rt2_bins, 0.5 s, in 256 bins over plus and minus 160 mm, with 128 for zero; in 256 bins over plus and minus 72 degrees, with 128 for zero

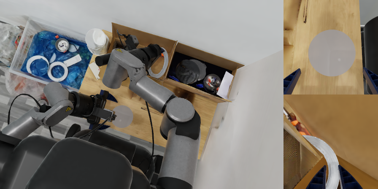R 472 -83 108, 52 -40 -76, 68 -35 65, 19. L 177 37 40, 2 -59 -81, -100 -4 0, 102. Camera 215 -76 1199, 7 1 -100, 33 -94 1

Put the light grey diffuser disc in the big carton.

0 119 137 174 150 130 131 204 128 128 128 128 128 128 1
